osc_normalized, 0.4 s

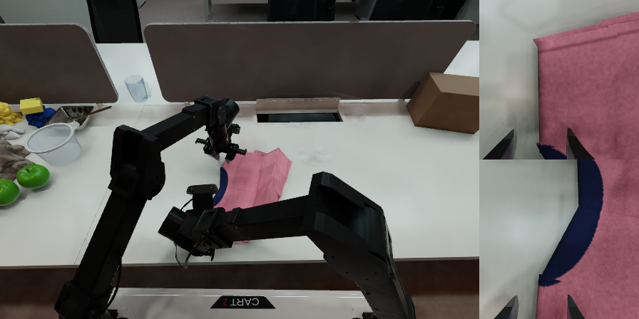R 263 95 31, 73 6 -68, 9 -100 1, 34. L 468 62 28, 15 -6 -99, -34 -94 0, 34. Camera -50 0 621, 66 1 -75, 1 -100 0

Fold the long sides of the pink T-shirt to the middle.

[-0.002, 0.002, -0.061, 0.000, 0.000, 0.000, 0.24, -0.003, 0.000, -0.067, 0.000, 0.000, 0.000, 0.23]
